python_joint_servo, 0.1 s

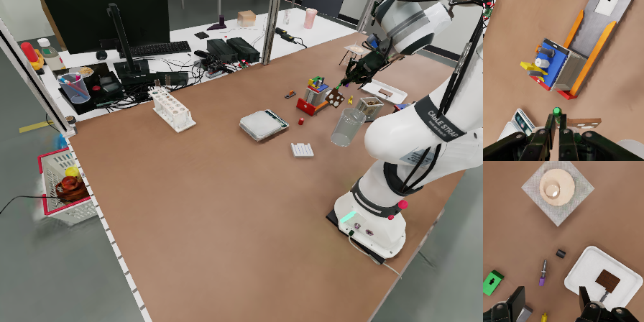R joints 28 2 -10 -112 2 113 67, 534 -347 311, 0 0 -100, -76 -64 0, 66. L joints -45 -5 -9 -141 45 140 -32, 373 167 213, 51 10 -85, -70 -53 -48, 10. Camera 4 1103 672, 47 -47 -75, -64 -76 8
right.servo_j([0.483, 0.040, -0.174, -1.949, 0.032, 1.971, 1.172])
right.gripper.move(0.066)
left.servo_j([-0.784, -0.091, -0.165, -2.461, 0.790, 2.444, -0.550])
left.gripper.move(0.010)

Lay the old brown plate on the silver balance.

right.gripper.move(0.067)
left.servo_j([-0.765, -0.063, -0.136, -2.450, 0.764, 2.386, -0.341])
left.gripper.move(0.000)
